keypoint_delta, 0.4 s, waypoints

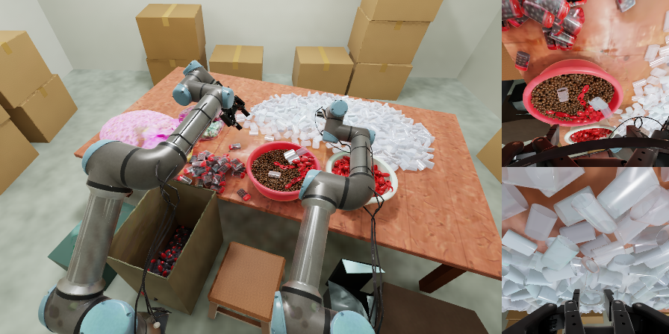R 435 843 1186, 12 67 73, -99 0 17, 35. L -23 677 910, 69 70 -18, 35 -10 93, 88. Camera 952, 0 73 69, 100 0 0

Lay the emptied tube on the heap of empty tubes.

R497532500480500504518500497 L500500500500500500500500500
